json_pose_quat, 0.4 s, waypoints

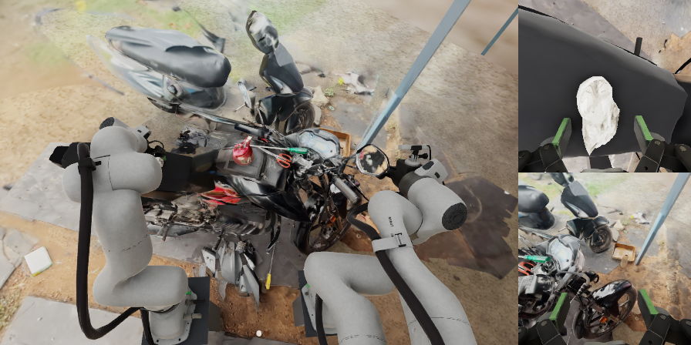R 352 -499 1185, 83 2 -56, 1 -100 -1, 91. L 611 426 875, 14 -21 -97, 13 -96 23, 85. Camera -142 -29 1981, 51 -3 -86, -6 -100 0
{"right": {"position": [0.352, -0.499, 1.185], "rotation": [0.007, -0.883, -0.003, -0.469], "gripper": 0.091}, "left": {"position": [0.611, 0.426, 0.875], "rotation": [0.109, 0.989, 0.075, 0.061], "gripper": 0.085}}

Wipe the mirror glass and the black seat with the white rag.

{"left": {"position": [0.615, 0.428, 0.867], "rotation": [0.107, 0.989, 0.075, 0.070], "gripper": 0.012}}
